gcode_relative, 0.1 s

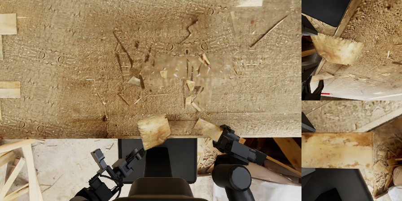R 70 -278 11, 0 1 -100, -90 44 1, 65. L 15 80 62, 44 -65 -62, 32 -53 79, 50. Camera 316 6 865, -10 2 -99, -2 -100 -2

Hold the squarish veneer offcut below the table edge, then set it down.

T1 G91 G1 X0.4 Y0.2 Z-0.8 A0.0 B0.0 C0.0 S50.4
T2 G91 G1 X-4.5 Y1.1 Z-2.4 A-3.7 B-1.7 C0.6 S44.0
